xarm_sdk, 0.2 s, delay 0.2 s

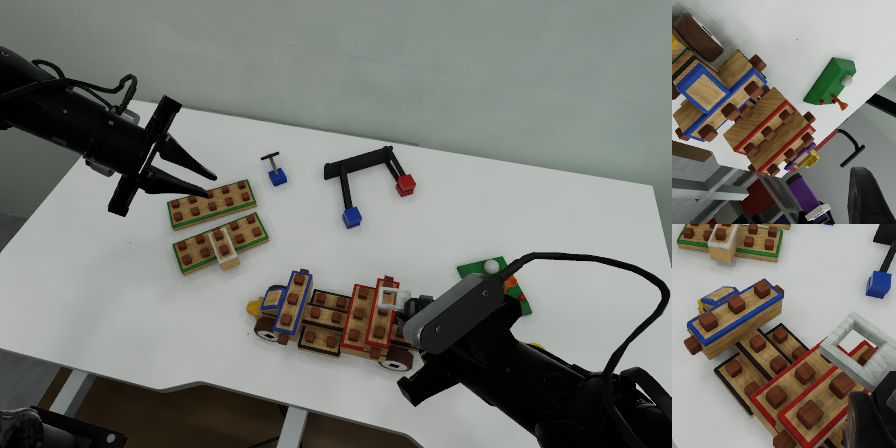R 217 -74 205, 57 57 -59, 74 -67 8, 23. L 316 209 253, 19 -72 -67, 73 -35 58, 16. Camera 21 -22 643, 56 12 -82, 21 -98 0
right.set_servo_cartesian([216.7, -73.9, 205.4, 172.5, -53.2, 54.2])
right.set_gripper_position(200)
left.set_servo_cartesian([315.5, 209.3, 253.5, 138.9, 27.6, 42.4])
left.set_gripper_position(139)

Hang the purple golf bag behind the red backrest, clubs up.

right.set_servo_cartesian([204.4, -75.5, 151.3, 179.4, -49.7, 43.8])
right.set_gripper_position(0)
left.set_servo_cartesian([313.8, 242.4, 243.6, 138.9, 14.3, 34.3])
left.set_gripper_position(135)
